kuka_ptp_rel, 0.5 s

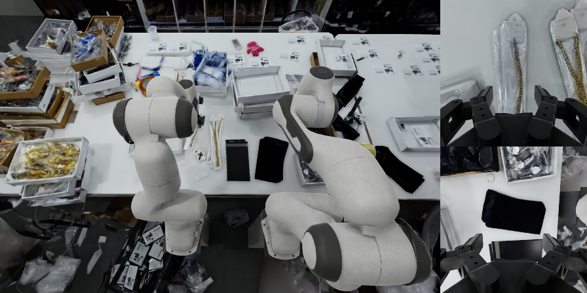R joints -1 -40 0 -153 0 113 46, 334 -231 307, 1 0 -100, -100 2 -1, 85. L joints 1 17 -2 -136 1 153 -34, 508 221 58, 0 0 -100, -21 -98 0, 60. Camera -164 43 1113, 45 2 -89, 3 -100 -1

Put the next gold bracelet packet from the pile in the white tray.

L: PTP_REL {A1 -0.18, A2 1.81, A3 0.07, A4 -0.57, A5 0.13, A6 2.37, A7 -0.23}
L: GRIP(60.1)
